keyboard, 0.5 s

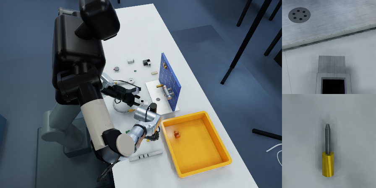R 37 1045 447, 1 100 2, 96 0 -29, 33. L -22 1076 723, 82 58 -3, -4 0 -100, 47. Camera 1114, 0 81 59, 100 0 0

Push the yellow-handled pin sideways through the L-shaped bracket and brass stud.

R> x1 L> d22 f19 s3 x45
